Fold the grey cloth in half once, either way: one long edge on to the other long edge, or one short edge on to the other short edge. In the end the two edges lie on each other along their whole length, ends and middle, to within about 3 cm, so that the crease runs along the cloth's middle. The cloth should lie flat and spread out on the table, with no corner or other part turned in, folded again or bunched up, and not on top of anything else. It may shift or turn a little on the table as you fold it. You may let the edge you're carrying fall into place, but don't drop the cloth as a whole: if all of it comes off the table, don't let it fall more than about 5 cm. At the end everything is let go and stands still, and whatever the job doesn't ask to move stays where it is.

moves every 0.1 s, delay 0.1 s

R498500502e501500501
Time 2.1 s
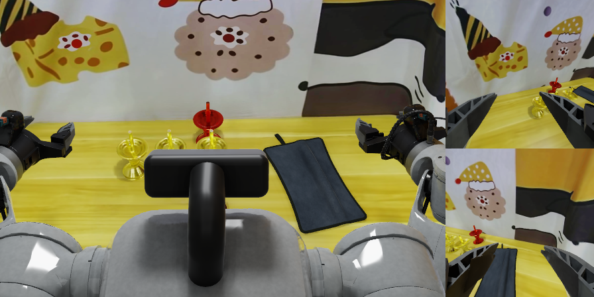C546 R574683447479527594597497523079e562710328 L417684447522527594597500477079e427710325

R492501507500499501500e503499502
R483502514500497501500e507498504
R475505520499496502500e510497507
R468510524498496502500e512496508
R462516525497495502500e514495509
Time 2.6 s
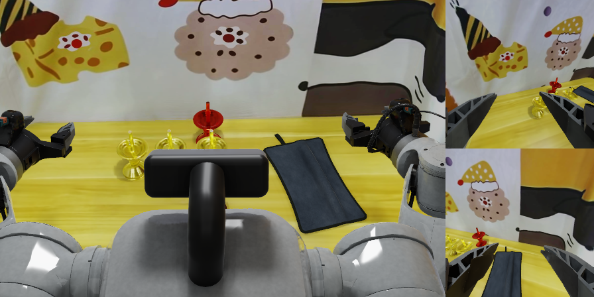C546 R567684453476527593597500525079e565709330 L417684447522527594597500477079e427710325

R458523524495495502500e516494510
R457532521492496501500e517493511
R456541516490496500500e518492511
R459549510488497499500e518492510
R465555503486498497500e517491510
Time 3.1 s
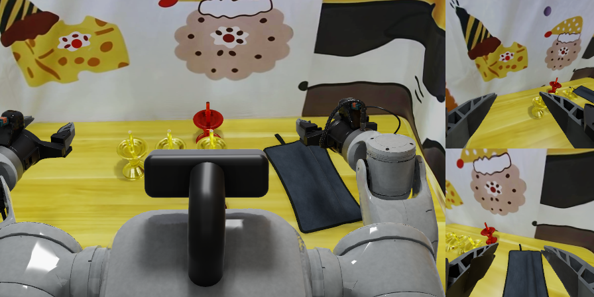C546 R544702463469539587595507530079e574705335 L417684447522527594597500477079e427710325

R471559497485499495500e516491510
R479561491485500493500e516491508
R486560486486500492500e514491507
R493554484487501492500e512492506
R498545484489501493500e510493505
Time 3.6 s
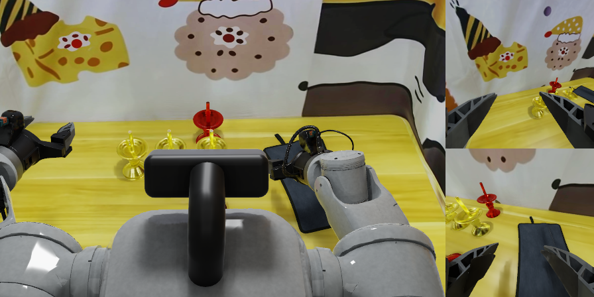C546 R535729459475561575596504528079e580701338 L417684447522527594597500477079e427710325

R501533487492501494500e508495504
R502520492495501496500e505497502
R501507497e502499501
hold
hold
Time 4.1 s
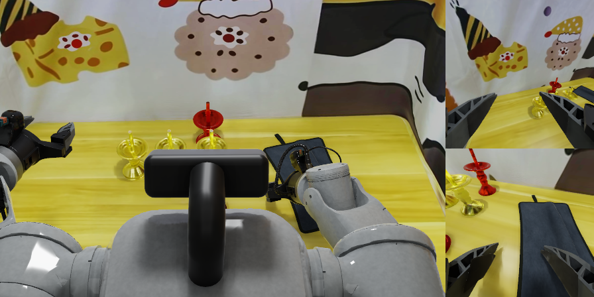C546 R536741454481570569596500526079e583700340 L417684447522527594597500477079e427710325

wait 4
R501503500500500500460
R502505500500500500460
R502507500500500500470
R501507499500500500488e508494502
R500508499e509493503
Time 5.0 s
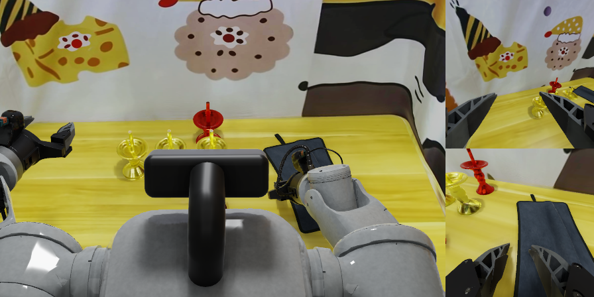C546 R536743454481569570597501526036e584699340 L417684447522527594597500477079e427710325

R502507500
R501507500
R500507499
R499507499
R499508499
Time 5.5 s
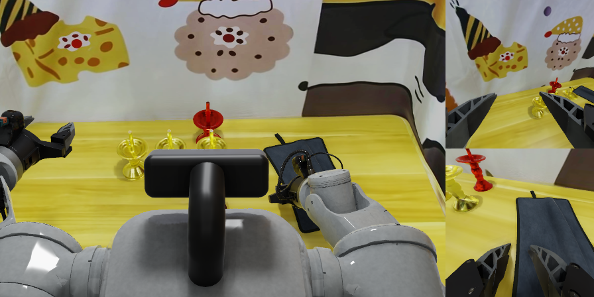C546 R537745455481569570597500526035e585698340 L417684447522527594597500477079e427710325

R500500500
R500500500500500500500
hold
hold
R499502499
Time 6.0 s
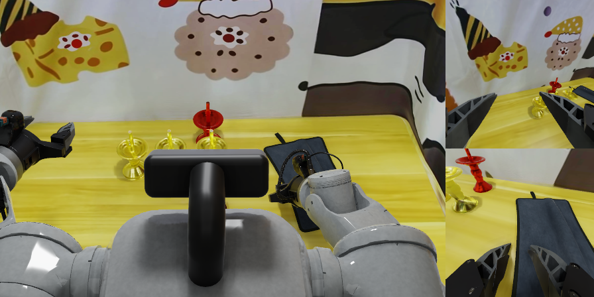C546 R537745455481568571597500526035e585698341 L417684447522527594597500477079e427710325

R499502499
R499502499500500500465
R500501499500500500464
R500502499499500500479
R500501499499500500491
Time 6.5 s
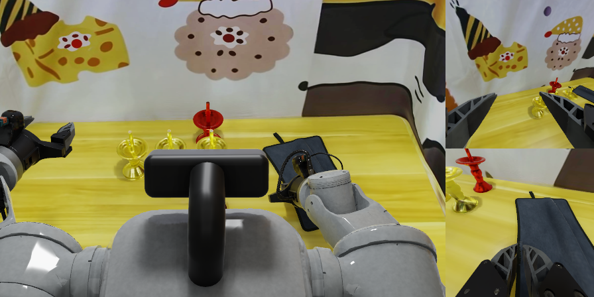C546 R537745455481568571597500526009e585698340 L417684447522527594597500477079e427710325

R500501500500500500491
R500501500500500500491
hold
hold
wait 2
R504484500498500504491
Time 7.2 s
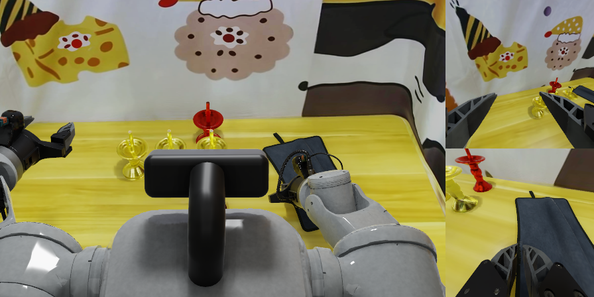C546 R537745455482568571597500526009e586697341 L417684447522527594597500477079e427710325

R509467502496500508491
R518457508498500512491
R523455511500501516491e525478504
R529466510499502516491e528474503
R533475511498501515491
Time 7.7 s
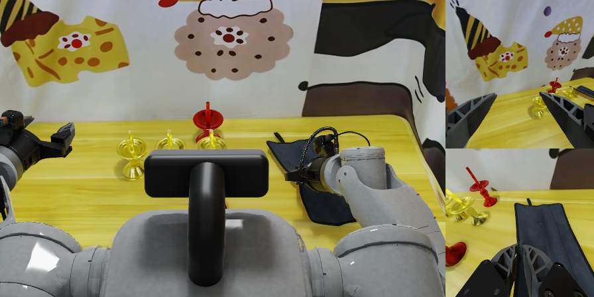C546 R542732455466569564594523526009e592692342 L417684447522527594597500477079e427710325

R533483511497501516491
R534487511497502517491
R534496511497502517491e514481507
R534503511497501516491e512481512
R532511509497501514491
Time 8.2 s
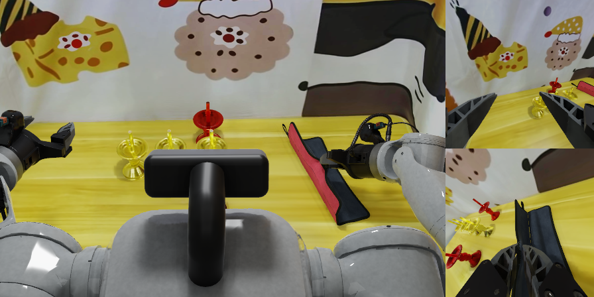C546 R558728460443558558580556522009e599683345 L417684447522527594597500477079e427710325

R526511509498501513491
R519509507498501510491
R513507507499501508491
R508505506500501507491
R507506505500501505491
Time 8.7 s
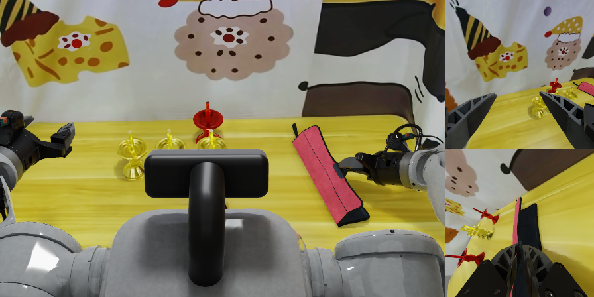C546 R567735462434550556569571518009e598681351 L417684447522527594597500477079e427710325

R505504504500500504491e499495510
R504502504500500503491e500494510
R505501504500500502491
R505500504501500503491
R503501504
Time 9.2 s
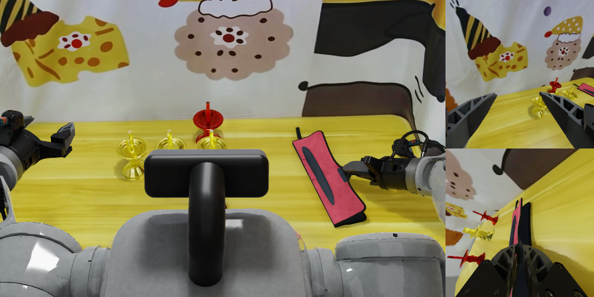C546 R569738463431547555564575516009e597680356 L417684447522527594597500477079e427710325

R503502504501500502491
R501499504
R500498504
R499495503
R499496502
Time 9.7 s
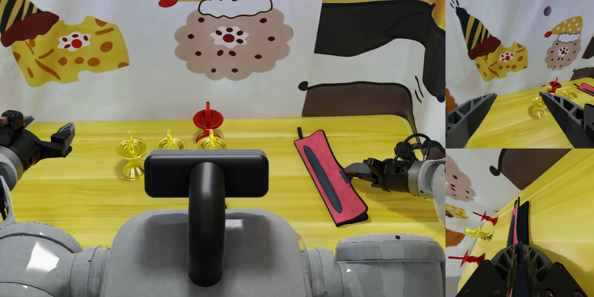C546 R570739463430546555562576516009e596681358 L417684447522527594597500477079e427710325

R499496502
R499496503
R499496502
R500497501
hold
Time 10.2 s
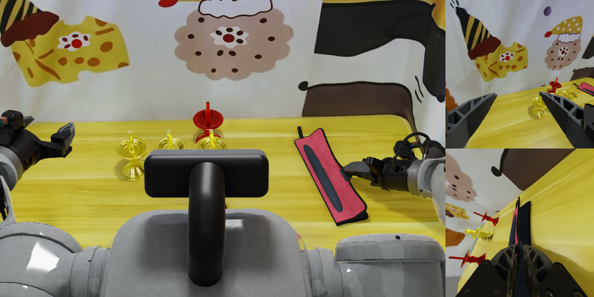C546 R569738463430545555562576517009e596681358 L417684447522527594597500477079e427710325

hold
hold
hold
R500500500500500500527
R500500500500500500527
R500500500500500500520
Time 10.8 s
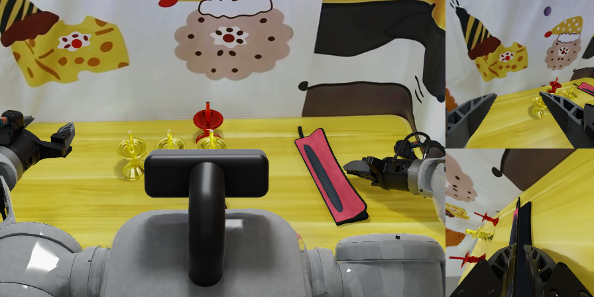C546 R569738464430545555562576517031e596680358 L417684447522527594597500477079e427710325

hold
hold
hold
hold
R510488492
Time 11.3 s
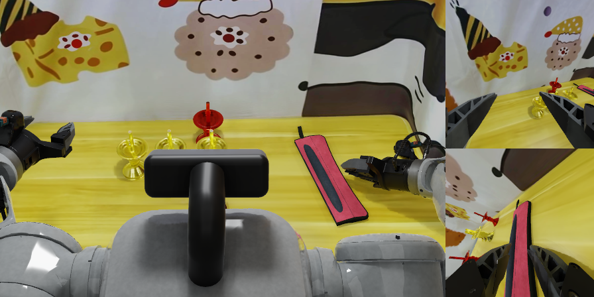C546 R569738464430545555562576517034e597680357 L417684447522527594597500477079e427710325

R519477484500501499500
R524469483503502493500
R518467483505502488500
R512463486506502487500
R509462487506502488500
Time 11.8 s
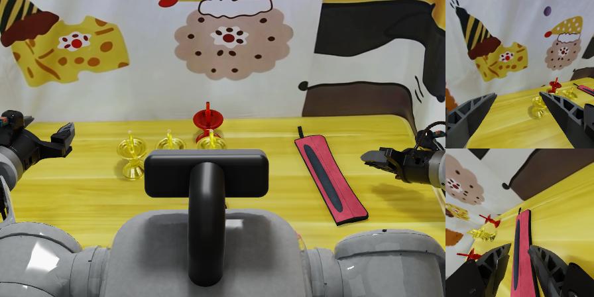C546 R579722458439549562572567519034e606673345 L417684447522527594597500477079e427710325

R504478492503501493500
R500495495
R498503497
hold
hold
